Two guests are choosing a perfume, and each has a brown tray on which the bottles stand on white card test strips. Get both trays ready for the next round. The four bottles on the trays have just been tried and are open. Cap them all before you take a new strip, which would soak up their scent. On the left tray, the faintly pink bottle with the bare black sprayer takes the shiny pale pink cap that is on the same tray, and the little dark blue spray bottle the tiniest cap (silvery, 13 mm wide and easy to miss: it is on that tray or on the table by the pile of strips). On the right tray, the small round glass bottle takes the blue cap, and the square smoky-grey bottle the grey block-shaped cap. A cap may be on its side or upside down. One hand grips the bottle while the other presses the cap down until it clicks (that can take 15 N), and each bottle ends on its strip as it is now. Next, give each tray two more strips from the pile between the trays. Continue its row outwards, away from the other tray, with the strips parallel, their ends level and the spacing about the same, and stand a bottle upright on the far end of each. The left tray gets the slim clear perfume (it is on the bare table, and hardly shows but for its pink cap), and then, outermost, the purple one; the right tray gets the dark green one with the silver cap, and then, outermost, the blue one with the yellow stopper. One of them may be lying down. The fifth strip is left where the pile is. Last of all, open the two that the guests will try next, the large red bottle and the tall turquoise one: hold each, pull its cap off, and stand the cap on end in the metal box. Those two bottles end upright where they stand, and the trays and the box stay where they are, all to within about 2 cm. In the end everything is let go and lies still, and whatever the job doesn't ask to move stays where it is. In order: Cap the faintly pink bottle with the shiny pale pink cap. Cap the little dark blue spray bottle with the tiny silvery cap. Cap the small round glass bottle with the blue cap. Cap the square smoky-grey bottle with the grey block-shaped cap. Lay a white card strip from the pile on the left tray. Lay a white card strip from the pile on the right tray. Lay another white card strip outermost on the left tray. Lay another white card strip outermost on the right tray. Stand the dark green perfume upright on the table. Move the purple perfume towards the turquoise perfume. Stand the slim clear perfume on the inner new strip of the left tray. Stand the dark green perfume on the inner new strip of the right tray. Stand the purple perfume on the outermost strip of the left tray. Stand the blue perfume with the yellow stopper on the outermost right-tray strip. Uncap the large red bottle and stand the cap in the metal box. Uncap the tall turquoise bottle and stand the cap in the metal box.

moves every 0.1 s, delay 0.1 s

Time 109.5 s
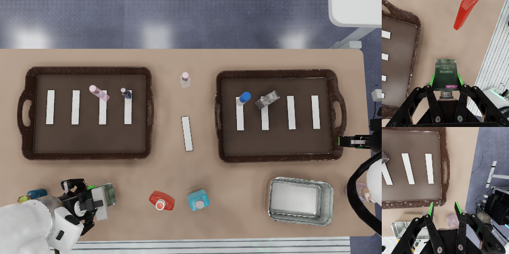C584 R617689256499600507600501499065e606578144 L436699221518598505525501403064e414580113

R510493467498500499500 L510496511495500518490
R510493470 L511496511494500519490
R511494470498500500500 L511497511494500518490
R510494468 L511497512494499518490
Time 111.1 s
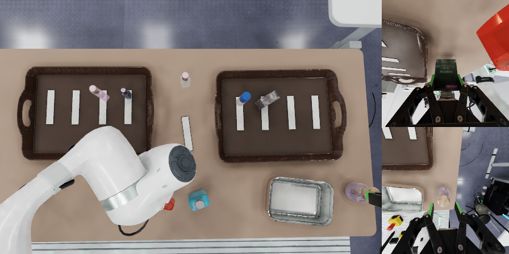C584 R628683223499600501600501499065e609580112 L448696233444581486526501403064e405588177

L508502504497500508490
L507501505497500508490
L503500504498500504490
L502499502
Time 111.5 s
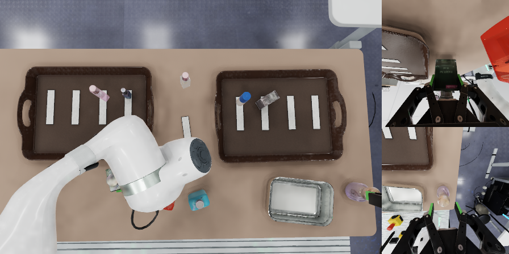C584 R628683223499600501600501499065e609580112 L450697234436575484525501403064e407593184

hold
hold
hold
hold
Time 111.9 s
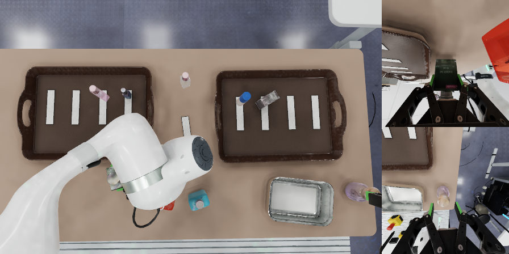C584 R628683222499600501600501499065e609580112 L450697234436575484525501403064e408593185

hold
hold
hold
hold
